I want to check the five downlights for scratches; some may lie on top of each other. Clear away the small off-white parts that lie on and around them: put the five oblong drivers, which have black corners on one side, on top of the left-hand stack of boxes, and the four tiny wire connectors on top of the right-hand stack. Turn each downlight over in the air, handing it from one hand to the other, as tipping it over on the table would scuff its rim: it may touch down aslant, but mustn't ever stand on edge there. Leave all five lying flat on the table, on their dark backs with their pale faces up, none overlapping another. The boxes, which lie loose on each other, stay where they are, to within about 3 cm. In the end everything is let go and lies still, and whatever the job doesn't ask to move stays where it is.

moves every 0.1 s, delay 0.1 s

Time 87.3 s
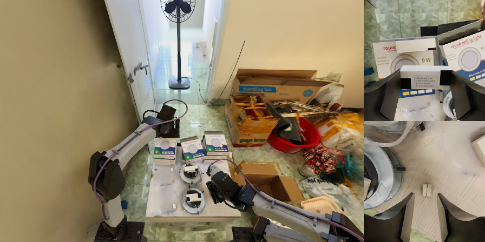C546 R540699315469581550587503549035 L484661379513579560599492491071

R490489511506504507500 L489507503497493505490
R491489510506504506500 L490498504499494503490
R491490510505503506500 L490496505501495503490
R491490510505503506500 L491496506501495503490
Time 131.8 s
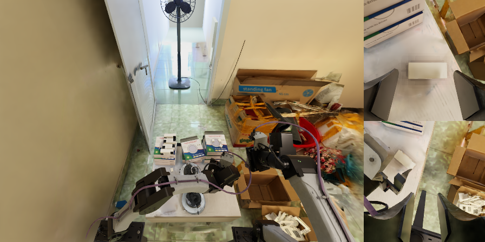C546 R578654333481579559596503527035 L556693338538560571589496455086

R510495500505506497500 L511496509506497497500
R510495500505506497500 L510493508506497497500
R509495500505506497500 L510493508506497497500
R509495500505506497500 L509494508506497497500
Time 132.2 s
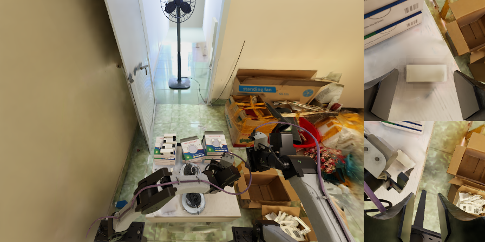C546 R578655333481579559596503526035 L557694339538559571589496455086

R509494500505506497500 L510494508505497497500
R509494500505505497500 L509495507505497498500
R509494500505505497500 L509495507505497498500
R508494500505505497500 L508496507505497498500
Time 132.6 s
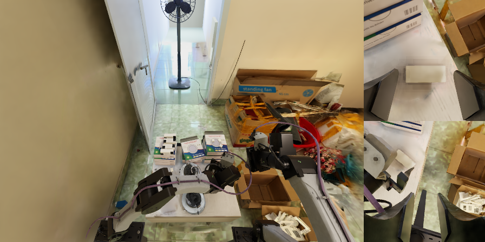C546 R578655333482579558597503526035 L557694339539558571589495456086

R509494500505505497500 L507497507505497499500
R509494501505505497500 L507497507505497499500
R509494501505505497500 L507497506505497499500
R509494501505505497500 L507497506505498499500
R509494501505505497500 L507498506505498499500
R508494501505505497500 L507498506505498499500
R507495501505504498500 L507498506505498498500
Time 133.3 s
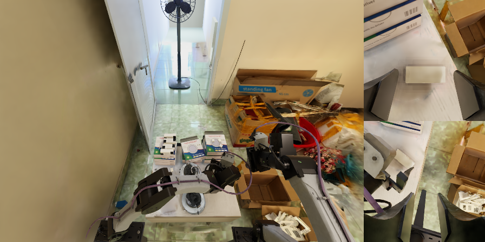C546 R579654332483579559597502525035 L557694339539558572590495456086

R506496502504503498500 L507498506505497498500
R505498503503503499500 L507498506505497499500
R504498503503502499500 L507498506505498499500
R503498503503502499500 L507498506504498499500
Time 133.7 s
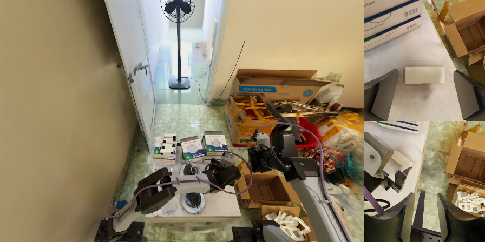C546 R580654332485578560597501523035 L557693339539558572590495456086

R503498503503502499500 L507498506504498499500
R503498503503502499500 L507499506504498499500
R503498503503502499500 L507498506504498499500
R503498503503502499500 L507498506504498499500
R503498503503502499500 L507499506504498499500
R502497504503501499500 L507499506504498499500
R502496505504501500500 L507499506504498499500
R501496505503501500500 L507498506504498499500
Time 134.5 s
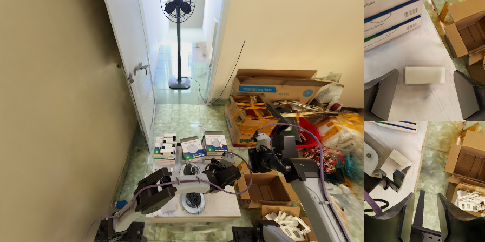C546 R580654332486578561598501522035 L557693339539558572590495456086

R501497505 L507498506504498499500
R500497505 L505498505504498499500
R500497505 L505497505504498499500
R500497505 L505497505504498499500
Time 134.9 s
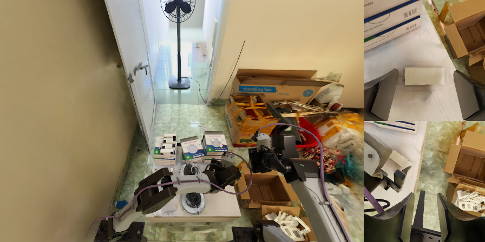C546 R580654332486578561598501521035 L558694340539558572590495456086

R500497505 L505497504504498499500
R500497505 L505497504504498499500
R500497504 L505497504504498499500
R500498503 L506497504504498499500
R500499502 L506497504504498499500
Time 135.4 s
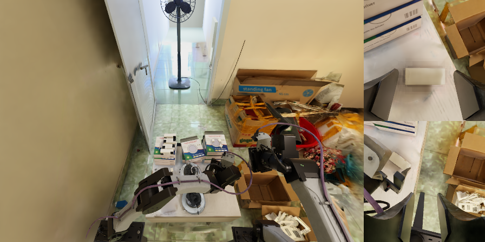C546 R580654332486577562598500521035 L558694340538557572590495456086

L506498504504499499500
L505498504503499499500
L505498504503499499500
L505498504503499499500
L505498504503499499500
L505498504503499499500
L506498504503499499500
L507498504503499499500
L506498504503499499500
L504497503503499499500
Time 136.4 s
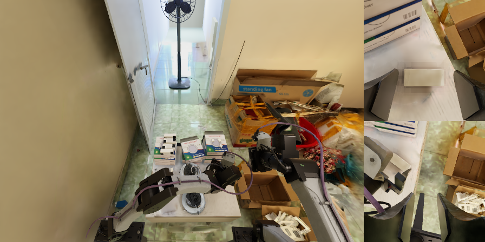C546 R580653333486577563598500521035 L558694340538557573590495456086

L504497503503499499500
L504497503503499499500
L503497503503499499500
L503498503503499499500
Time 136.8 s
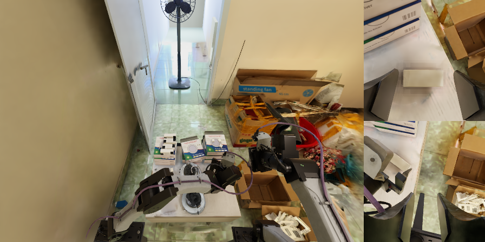C546 R580653333486577563598500521035 L559694340539557573590495456086

L503498503503499500500
L502498503503499500500
L502499502503499500500
L502499502
L502499502
L502499502
L502499502
L502499502
L502499502
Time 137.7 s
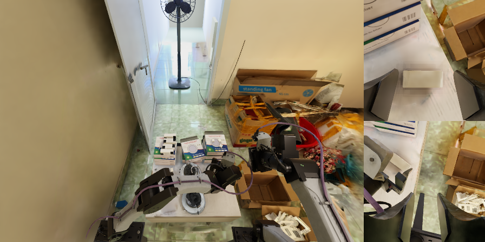C546 R580653333486577563598500521035 L559693340539556573590494457086

L502499502
L502500501
L501499501
L501498501
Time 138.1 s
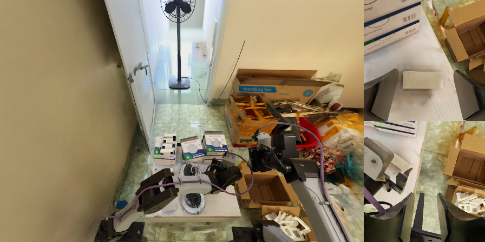C546 R580653333486577563598500521035 L559694341538555575590496457086

L501497501
L501498501
L501498500
L501498501
L501498501
L501498500
L500505500499500501500
L499511500499500502500
L497522499498500504500
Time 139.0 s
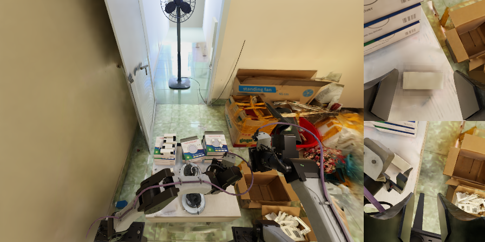C546 R580653333486577563598500521035 L559694341538555575590496457086

L496530499498500506500
L495528499498500506500
L496523499498500505500
L498510499
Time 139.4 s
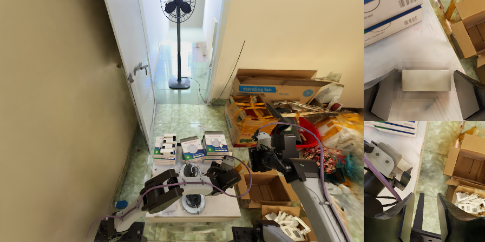C546 R580653333486577563598500521035 L558703340535558574590501457086

hold
L499502499499500501471
L498502500499500501471
L498502500499500501481
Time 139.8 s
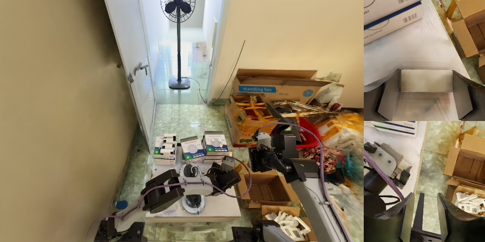C546 R580653333486577563598500521035 L558704340534558574590501457073

L498503499499500501486
L498502499499500501486
L498503499499500501486
L501483500500500497490
L504464501502500493490
L505447501503500490490
L506430502504500487490
L491419507504506489490
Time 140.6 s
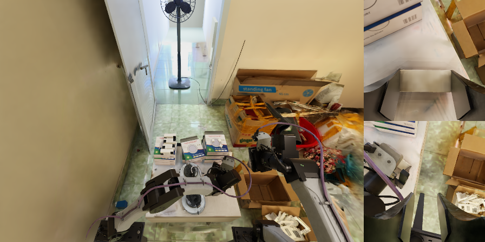C546 R580653333486577563598500521035 L558702341535558574590500457071

L475417512503512493490
L457421513503518499490
L449427517502522502490
R490499505503499500500 L446432515502525504490
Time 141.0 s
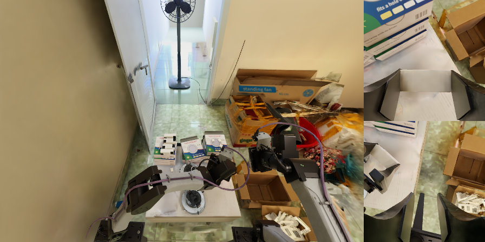C546 R580653333486577563598500521035 L551680343545553572586498449071

R481497510505499501500 L447435508502529505490
R460503514505501502500 L444444504502532506490
R445510516504505504500 L440452502502534507490
R432517518503509504500 L433467503502534507490
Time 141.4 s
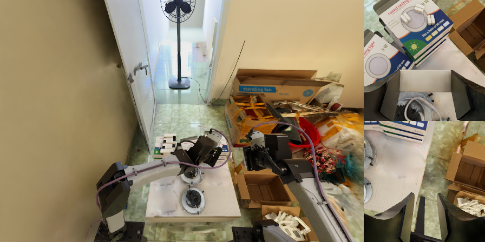C546 R572653335483575564597499526035 L534659352557551564574503432071

R429520522504513504500 L429478502502535507490
R427510526508517506500 L428491500501535507490
R426499529512518508500 L430497498501536505490
R426495530513519510500 L433505500500537504490
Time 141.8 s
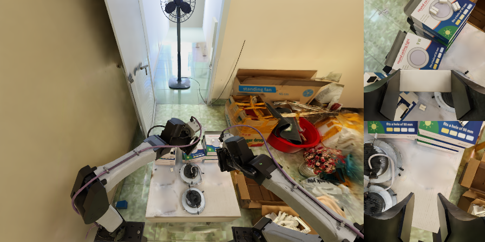C546 R545661337483575564596500526035 L509652362567554552556511418071

R425491531514518511500 L436509501500538503490
R425497530514517511500 L439510499500537501490
R426504527513516510500 L443508499501537499490
R429515525512515509500 L448510494500535498490
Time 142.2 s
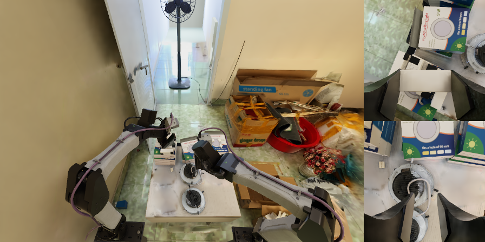C546 R519665343485569571598503517035 L484655371573558536533516407071

R431521524512515509500 L452510489499532498490
R435529523512514509500 L468513485497527496490
R437533522512513509500 L483515482494523495490
R446535520511512508500 L497511478492516494490
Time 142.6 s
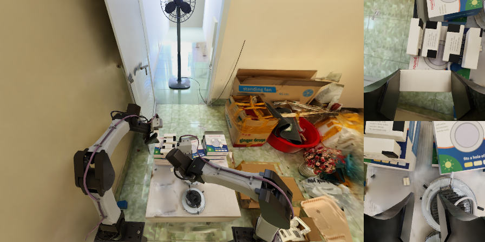C546 R497677347489563577599506509035 L465662377576562520510520402071

R453534519511512506500 L505504477492511493490
R469527515509510504500 L507495477493506492490
R481522512507509502500 L507490480494504491490
R493512508505507501500 L507490482493503491490
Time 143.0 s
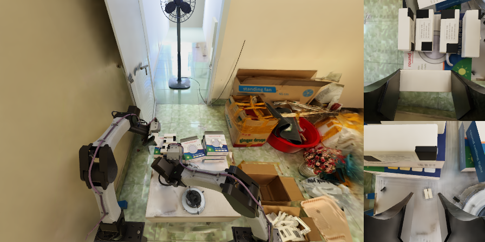C546 R484692351494558581600508502035 L464666376576564512500519402071

R496505506504505501500 L506490482493502491490
R498500504503504501500 L507490482492502492490
R498499503503503500500 L507490483492501492490
R498500502503503500500 L507490483492501492490
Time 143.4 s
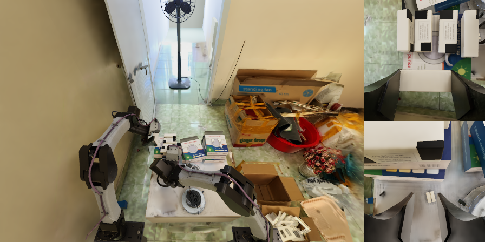C546 R483694352495557582600509500035 L464666376577563511499519402071

R498500502503503499500 L506490484492501492490
R498500502502503499500 L506490484492501492490
R498501502502502499500 L506490484493501492490
L506491484493501492490
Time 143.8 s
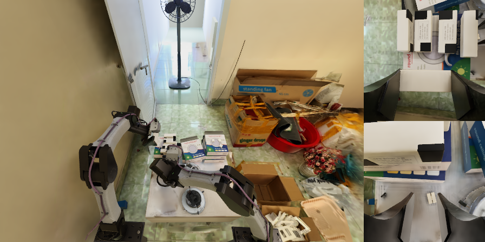C546 R482694352495556582600509499035 L464666376577563511499519402071

R500503500 L506491484492501492490
R500503500502502499500 L506491484492501492490
R501503500 L506491484492501492490
R500502500 L506491484493501492490
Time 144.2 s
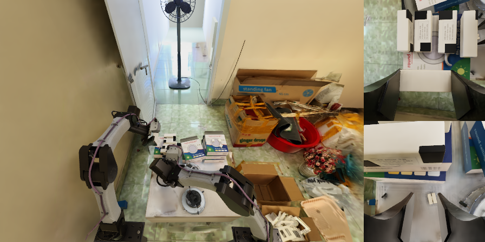C546 R482694353496556583600510499035 L464666376577563511499519402071

R500503500 L506491484493501492490
R501503500 L507492485493501492490
R500503499 L506492486494501493490
R500503499 L506492486494501493490
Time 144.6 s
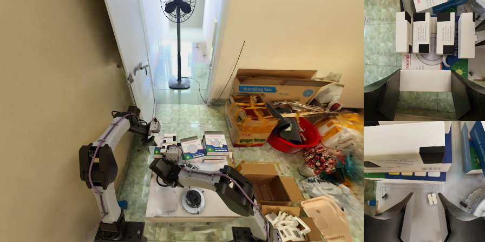C546 R482693353496556583600510499035 L465666375577562510499518402071

R501503499 L506493487494501493490
R501503499 L506493486494501493490
R501503499 L506493487494501493490
R501503499 L506493487494501494490
R501503499 L505493487494501494490
R501504499 L505493487494501494490
R500503500 L505493487494501494490
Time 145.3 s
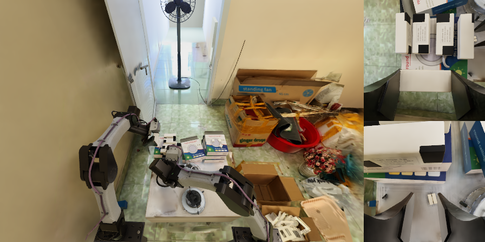C546 R482693353496555583600510498035 L465666375578562510498518402071

R501502500 L505493487494501494490
L505493488495501494490
L505493488495501494490
L505493488495501494490
L508493488494501494490
L510494489494501494490
L509493489494501494490
L508494489494500494490
L508493489494500494490
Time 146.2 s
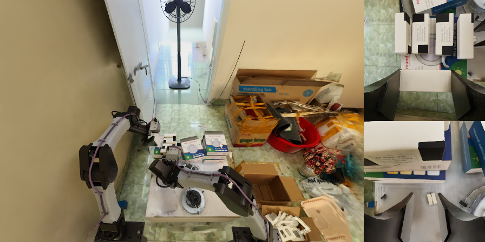C546 R482694352497555584600509498035 L465666375578562510498517402071

L508493489494500494490
L508494489494501494490
L508494489495501494490
L508493489495501494490
L508493489495501494490
L508493488495501494490
L508493489495501494490
L508493488495501494490
L508493488495501494490
L508494488495501494490
L508494488495501494490
L508493489495501494490
L508493488495501494490
L508493488495501494490
L508493489495501494490
L508493489495501494490
L508493489495501494490
L508493489495501494490
L508493488495501494490
L507494489495500494490
L505495490495500496490
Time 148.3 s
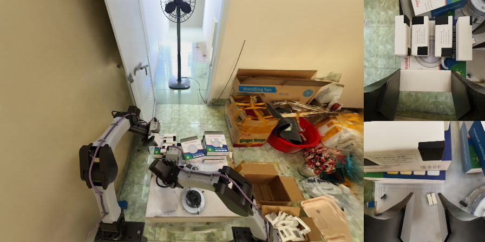C546 R482694352497555584600509498035 L466665375579561509498517401071

L504496491496500497490
L503497491496500497490
L503497492496500497490
L503497492496500497490
L503497492496500498490
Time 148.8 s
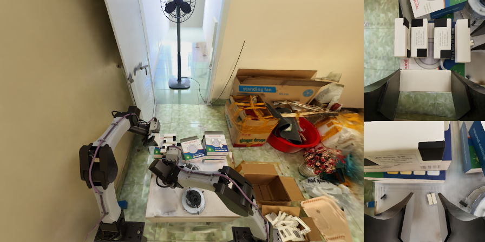C546 R482694352497555584600509498035 L466665374580560508498516401071

L503497492496500498490
L502497492496500498490
L502497493496500498490
L502497493497500498490
L502497494497500498490
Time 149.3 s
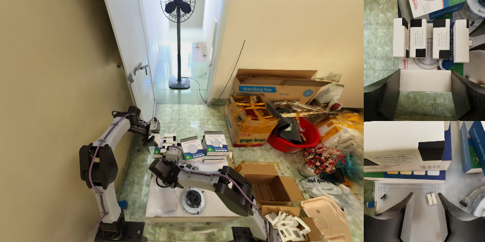C546 R482694352497555584600509497035 L466665374580560508498515401071

L502497494497500498490
L502497494497500498490
L502497494497500498490
L502497494497500498490
L502497494497500498490
L502497495498500498490
L502497496
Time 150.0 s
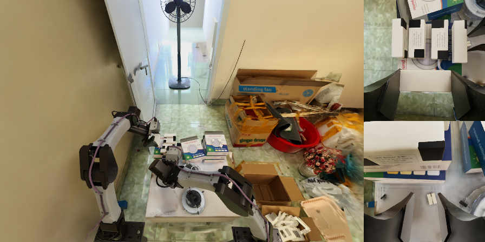C546 R482694352497555584600509497035 L466665373580559507498514401071

L501498497
L501498497
L501498498
R501507500499500498500 L500498498
R502515500498500496500 L500498498
R504523500497500495500 L500498498
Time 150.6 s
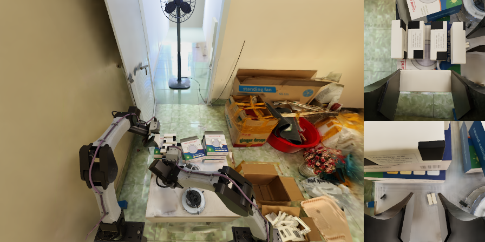C546 R483695352497555583600508497035 L467664373581559507498514401071

R505527500496500494500 L500498498
R504522500497500495500 L501498498
R504516501498500496500 L500498498
R503511501498500497500 L500506499497499500490
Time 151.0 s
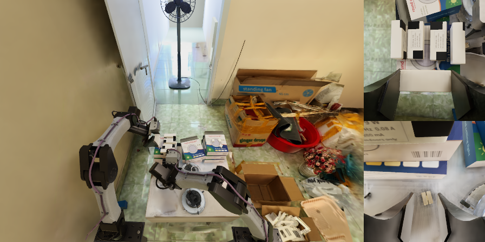C546 R484703352501558582600502497035 L467664373581558506498513401071

R503509501 L500514499495499500490
R502508501499500498500 L500523500492500500490
R502508501 L500533501490500501490
R502508501 L500533500490500501490
